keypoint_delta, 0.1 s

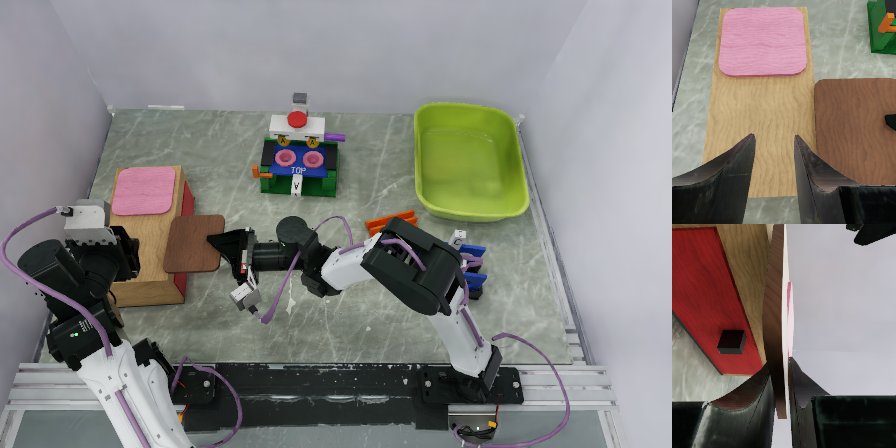R -217 803 426, -100 7 -3, -7 -100 3, 8. L -354 729 386, -3 34 94, 100 -2 4, 31. Camera 946, 3 86 51, 100 -4 0

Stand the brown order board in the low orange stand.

R535473499499480496502496495 L500500500495500500504500500
